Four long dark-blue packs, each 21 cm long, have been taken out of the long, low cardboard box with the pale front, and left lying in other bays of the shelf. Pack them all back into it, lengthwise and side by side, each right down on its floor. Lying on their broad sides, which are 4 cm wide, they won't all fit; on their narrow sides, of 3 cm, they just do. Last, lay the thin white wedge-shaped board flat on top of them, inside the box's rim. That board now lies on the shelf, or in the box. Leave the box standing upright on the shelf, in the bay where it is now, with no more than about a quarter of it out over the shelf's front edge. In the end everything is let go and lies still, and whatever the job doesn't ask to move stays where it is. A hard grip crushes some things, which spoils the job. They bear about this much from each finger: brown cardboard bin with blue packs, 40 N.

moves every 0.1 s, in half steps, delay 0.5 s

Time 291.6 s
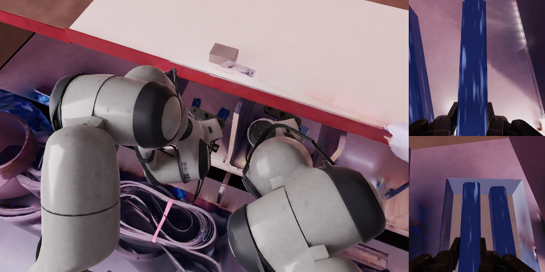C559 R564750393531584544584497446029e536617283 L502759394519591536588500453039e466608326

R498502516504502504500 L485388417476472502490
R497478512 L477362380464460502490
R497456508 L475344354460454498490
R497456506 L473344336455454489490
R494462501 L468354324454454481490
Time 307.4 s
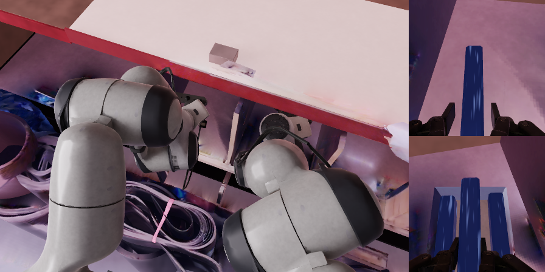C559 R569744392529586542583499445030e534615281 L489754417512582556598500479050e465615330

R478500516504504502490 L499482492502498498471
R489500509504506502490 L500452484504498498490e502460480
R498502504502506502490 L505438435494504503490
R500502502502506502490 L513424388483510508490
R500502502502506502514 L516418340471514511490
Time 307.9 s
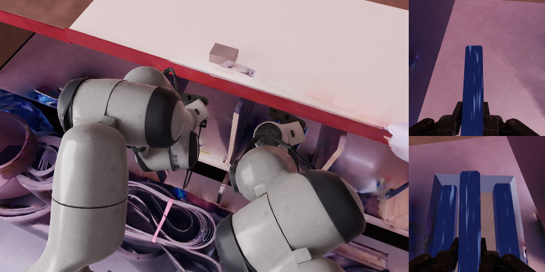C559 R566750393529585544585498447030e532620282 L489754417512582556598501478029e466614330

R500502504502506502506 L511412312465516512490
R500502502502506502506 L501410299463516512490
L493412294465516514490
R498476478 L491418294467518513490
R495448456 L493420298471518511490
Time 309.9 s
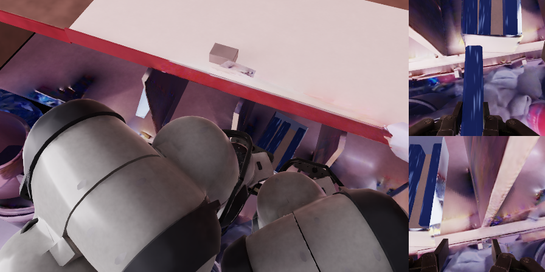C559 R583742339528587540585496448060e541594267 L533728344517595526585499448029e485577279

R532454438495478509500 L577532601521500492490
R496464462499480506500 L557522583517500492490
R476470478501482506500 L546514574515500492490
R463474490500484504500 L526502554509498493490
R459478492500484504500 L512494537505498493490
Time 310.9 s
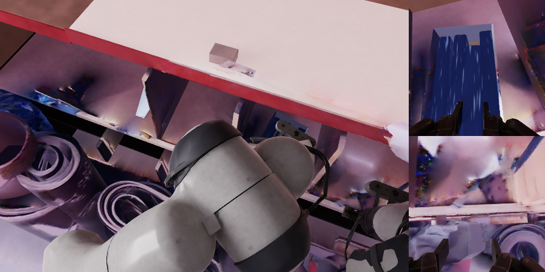C559 R615735317516594530591498459060e581579258 L565741375523585547583508444029e513602288

R501482506 L492490501
R503492506 L492494499
R500500504 L493496495
R498506502 L495496492
R500508502 L497496490
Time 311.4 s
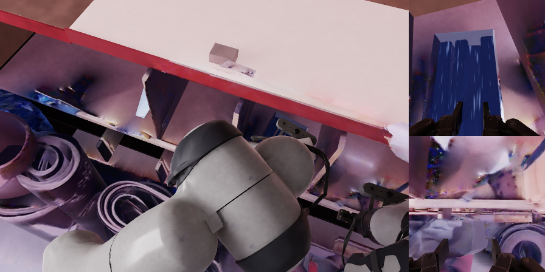C559 R611733316512594531593500464060e582578255 L566740377524584548583508445029e513603288

R500508502 L499496490
R502508502 L501496492
R502508502 L502496496
R502508502
R502508502
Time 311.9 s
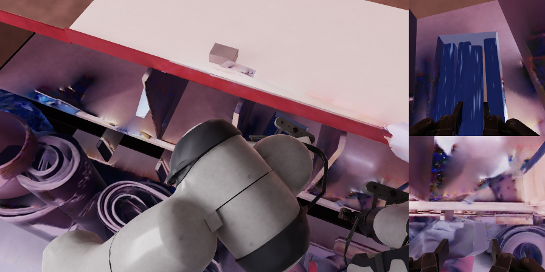C559 R611731316512594532593500464060e582576252 L564739378524584549583508445029e513603289

R502508502
R502506504
R503504506
R503502508
R501500508
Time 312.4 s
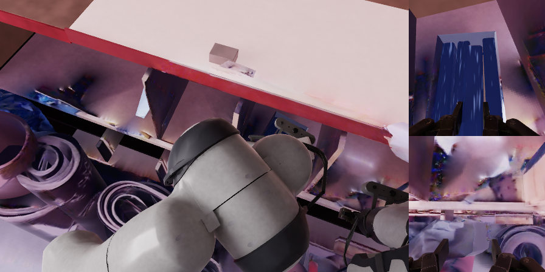C559 R611731316512594532593500464060e582576252 L565738377524584549583508445029e512602288

R501498508
R499498506
R498500504
hold
hold
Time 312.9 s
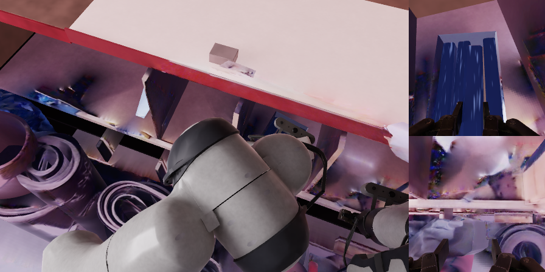C559 R611732316512594531593500464060e582577253 L564739377524584549583508445029e512602288

hold
hold
hold
hold
L514506519498498498490
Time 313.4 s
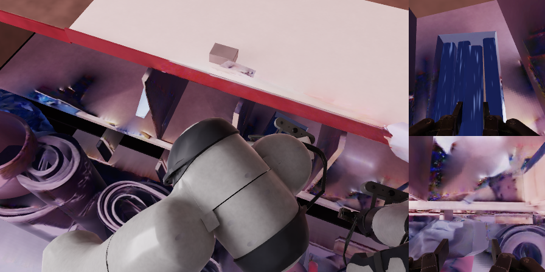C559 R611732317512594532593500464060e582577254 L564739377524584548583508445029e512602288

L526512538496498496490
L538516556495496494490
L545520570495498494490
L548524575
L548528575498502500490
L540524554
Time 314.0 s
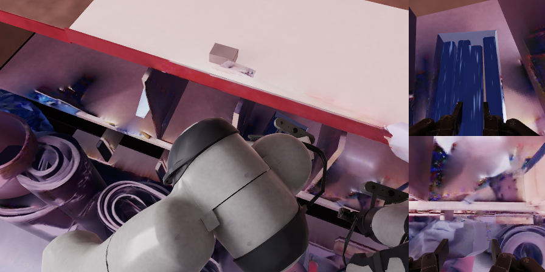C559 R611732317512594532593500464060e582577254 L565739377524585547584507446029e512603290

L530520535
L522520518506504499490
L515520509508504497490
L513522507510504495490
L513520509511504491490
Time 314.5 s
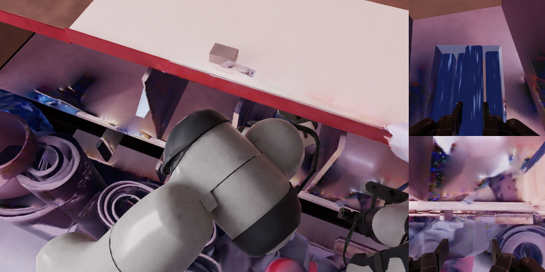C559 R611732317512594532593500464060e582577254 L570740388524586545586503448029e511606296

L509522507511504491490
L505522506511502491490
L503520506513504491490
L502518504513504491490
L502514504509504493490
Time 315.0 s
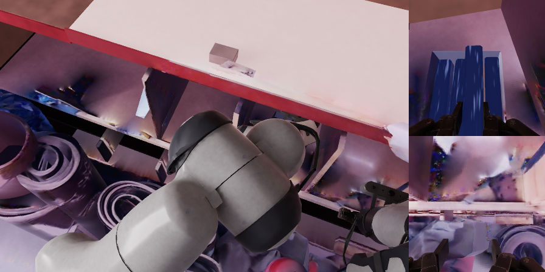C559 R611732317512594532593500464060e582577254 L572742389526585546585502448029e512610298

L504510504508502495490
L502516504504502498490
L502522502500502500490
L502528502498500502490
L502534502496500502490
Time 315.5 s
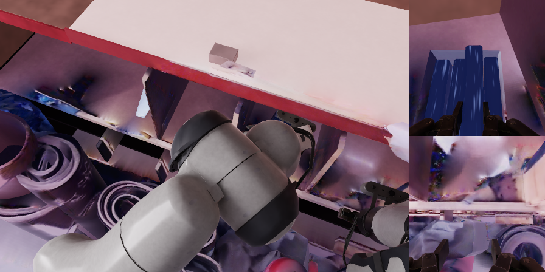C559 R611732317512594532593500464060e582577254 L572745390531581550585500448029e512613300

L502532504
L502530504
L501528506
L501526506
L501522506498500502514
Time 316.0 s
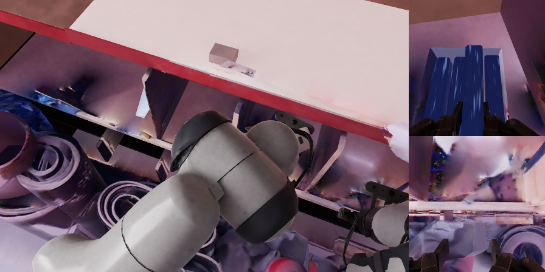C559 R611732317512594532593500464060e582577254 L572746389530581550585500448029e513614301

L503518508500500500507
L507512507500500500507
L507506505
L504504502
hold
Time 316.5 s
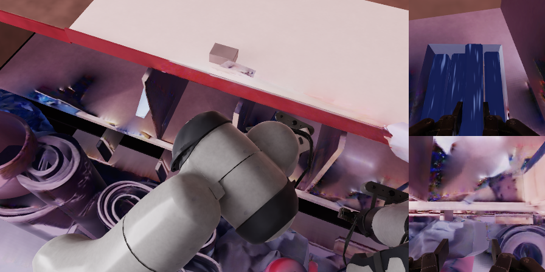C559 R611732317512594532593500464060e582577254 L572748389529582549585500448029e513615301

hold
hold
hold
hold
hold
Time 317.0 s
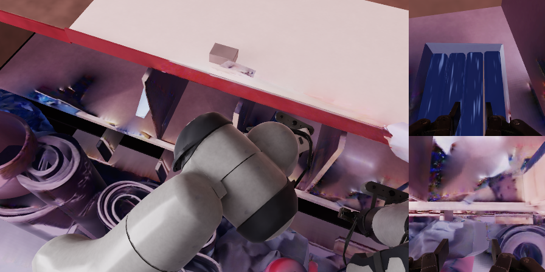C559 R611732317512594532593500464060e582577254 L573750390530582549585500448036e513616301

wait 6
L490470479
L480442464
L448438423494496505500
L418442386490492505500
L387452361487490509500
L368460351485488510500
L355464358485486510535
L348466369483486510535
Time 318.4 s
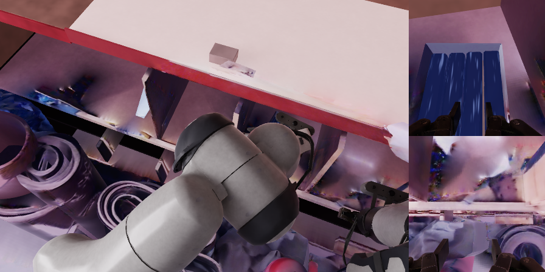C559 R611732317512594532593500464060e582577254 L572747388529582549585501448036e513613299

L340466388483488512534
L335464403481488512521
L329464421481488510509
L324466434479490510500
L320468454479492508500
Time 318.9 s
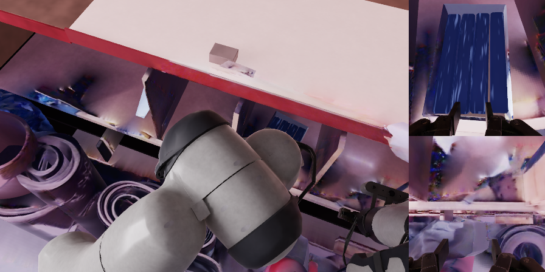C559 R611732317512594532593500464060e582577254 L552744364520589542588502452048e507598290

L324470470479498508500
L328472490481500506500
L332472505484500504500
L335476521488500503500
L340478531490502501500
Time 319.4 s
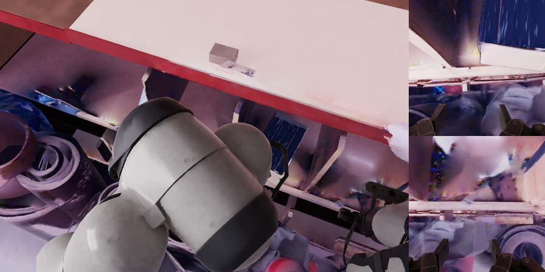C559 R611732317512594532593500464060e582577254 L521743351509594532592505461070e494586289

L346482544494502501500
L351486554496502498500
L354488567502500498500
L360492581504500496500
L365496598508500495500
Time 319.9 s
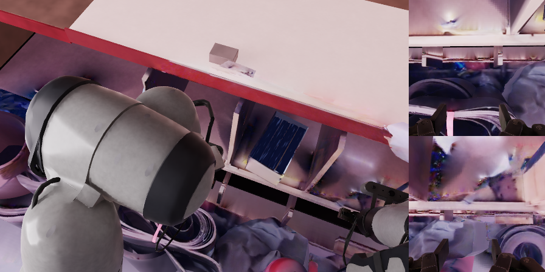C559 R611732317512594532593500464060e582577254 L487742352503598521594505465070e474580295

L368504608510500495500
L378514623513500493500
L387524634515500490500
L405530649519500488500
L416534663521500488500
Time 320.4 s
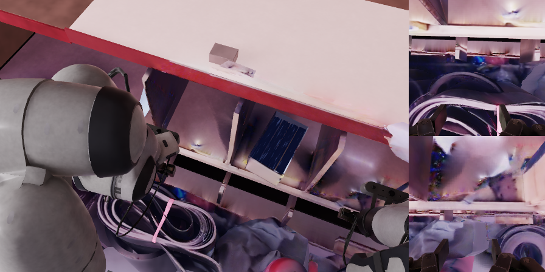C559 R611732317512594532593500464060e582577254 L458741362503598519595503469070e453580301

L442534679523500488500
L463532689525500487500
L496530697525502489500
L519526699523504490500
L542522695521504492500
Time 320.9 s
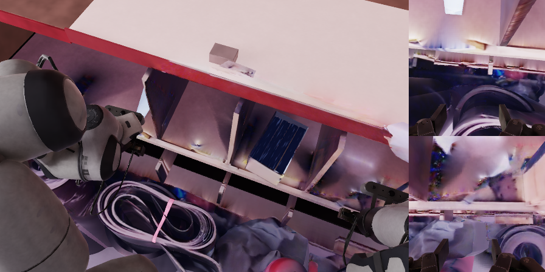C559 R611732317512594532593500464060e582577254 L434743382506596527597502474070e434588307

L556520691517504494500
L557514663514504497500
L554510637510502497500
L544504612508498497500
L534502595508496497500
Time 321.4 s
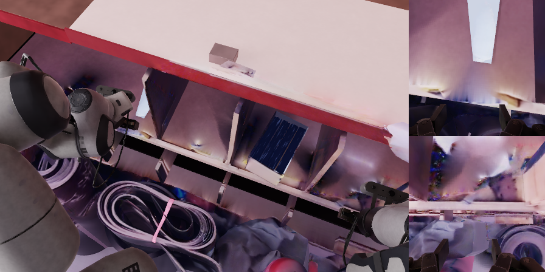C559 R611732317512594532593500464060e582577254 L431748412510592539597499476070e424603318

L519498570506496497500
L507496550506496497500
L499496532504494496500
L495494525504494496500
L496494521504494496500
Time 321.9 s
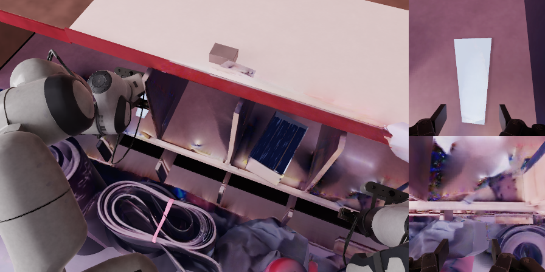C559 R611732317512594532593500464060e582577254 L442751434512590543596501472070e428614326

L498492520504494496500
L502494518
L503496514
L505498510
L504500504
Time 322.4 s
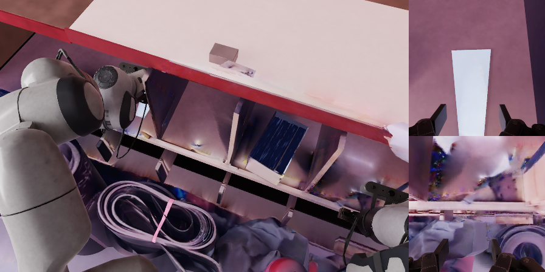C559 R611732317512594532593500464060e582577254 L442751438511589544596501473070e430617329

hold
hold
hold
hold
hold
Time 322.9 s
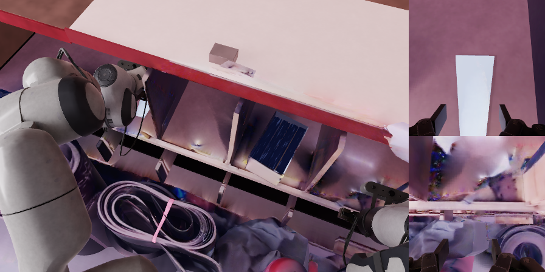C559 R611732317512594532593500464060e582577254 L443751440512589545597500475070e431618329

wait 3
L499518508496500500500
L501538514494500501500
L502556522490502503500
L505570528488502503500
L507562525490502503500
L504550522494500505500
L499534514
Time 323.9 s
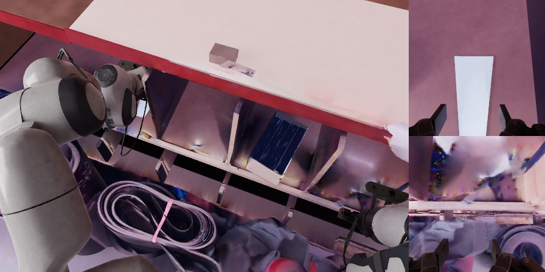C559 R611732317512594532593500464060e582577254 L443751440512589545597500474070e431620330

L497522506
L496514504
L494512503
L496510502
L496508500
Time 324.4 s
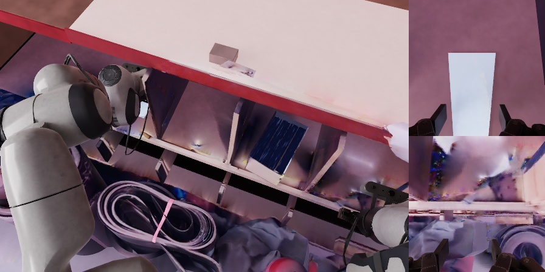C559 R611732317512594532593500464060e582577254 L444761443512590541596499473070e431627332

L498508500496500502494
L498506500496500502494
L498506500496500502489
L498506500496500502494
L500506500498500502490
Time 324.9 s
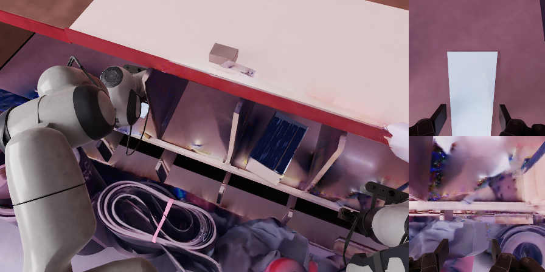C559 R611732317512594532593500464060e582577254 L444762444512590541596499474070e432628333

L502506498498500500495
L502506498498500500460
L500508496498500500460
L497508494498500500460
L497508494498500500460
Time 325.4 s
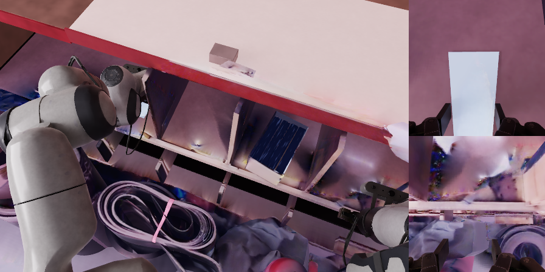C559 R611732317512594532593500464060e582577254 L443762444511591540596500473059e432629333

L497478492
L495448488
L475436448494498501490
L454422408492496501490
L439428358488496501490
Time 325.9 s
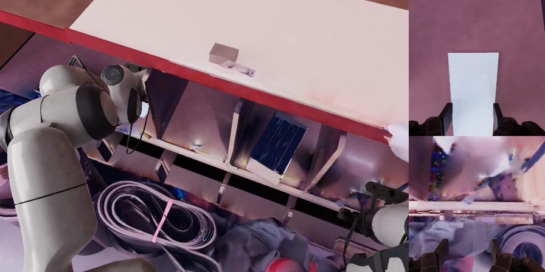C559 R611732317512594532593500464060e582577254 L444762445511591540596500473056e432627333

L431436320486496501490
L441442299486500501490
L456446291486502503490
L484448291486504503490
L505448292488506503490
L529446296488510505490
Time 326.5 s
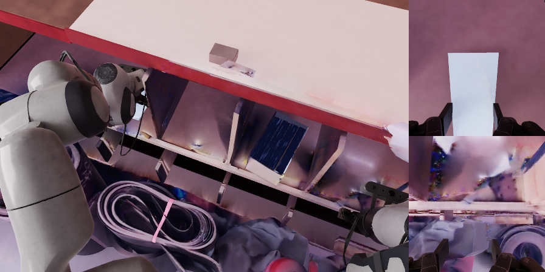C559 R611732317512594532593500464060e582577254 L436757433509593535597499476055e430619329

L543446298490512505490
L564444306490512505490
L579444315493514507490
L601444329495514507490
L616442341495514507490
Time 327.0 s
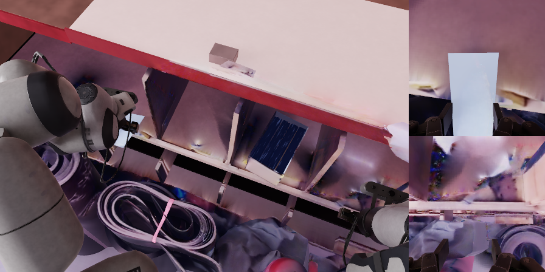C559 R611732317512594532593500464060e582577254 L430755400509597525597498476055e427602318

L632442358497510506490
L639442369498508504490
L647442384500508504490
L652444394502506502490
L653446408504506502490
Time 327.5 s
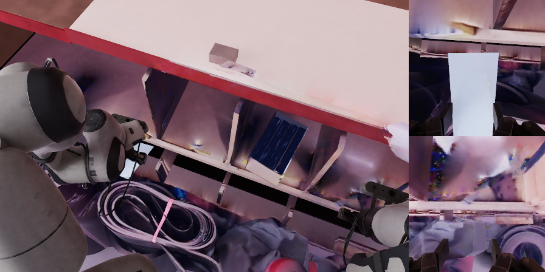C559 R611732317512594532593500464060e582577254 L445752369508598516595497468055e437590310

L657448419506504501490
L658448433508504499490
L661450445510502499490
L661452461512502497490
L662454475512502495490
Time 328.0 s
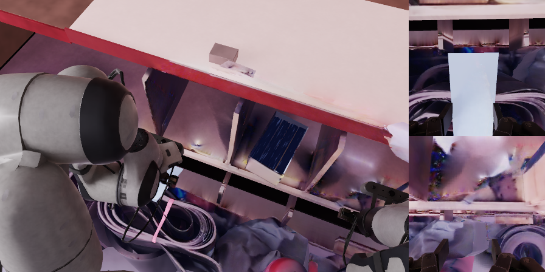C559 R611732317512594532593500464060e582577254 L473748349507599510592497461055e458582304

L665458499513500493490
L667462517513500493490
L661470544517498492490
L659482560519498490490
L648496585521498490490
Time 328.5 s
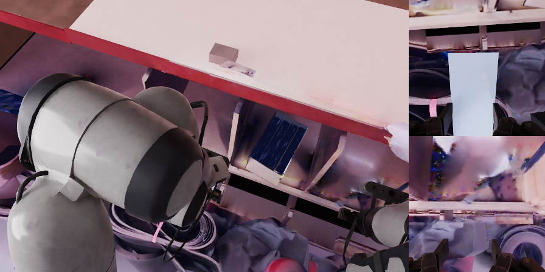C559 R611732317512594532593500464060e582577254 L505744340507599514591499457055e478580293

L638508604523496490490
L620516626527496489490
L609518641531496489490
L590520631529498489490
L573518619525498489490
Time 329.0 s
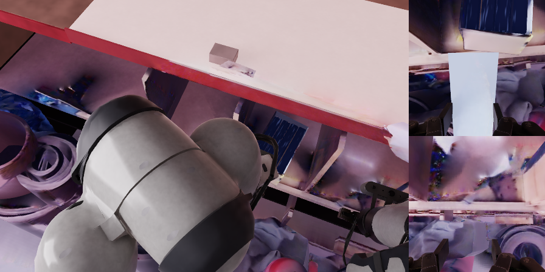C559 R611732317512594532593500464060e582577254 L537737346514596524589499455055e494583284

L554514599521498490490
L543508586519498490490
L526500562513498491490
L514494539509498493490
L504490520505498493490
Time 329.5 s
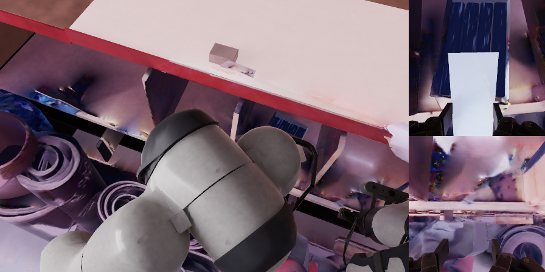C559 R611732317512594532593500464060e582577254 L557741368518591538589501455055e507595287

L501486510503498494490
L501484506503498494490
L501486506503498494490
L498488502
L498492498
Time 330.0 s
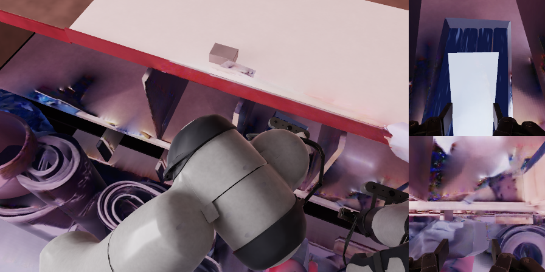C559 R611732317512594532593500464060e582577254 L562744378520587544589502455055e512604291

L497496494
L497496492
L497496492
L497496492
L495496494
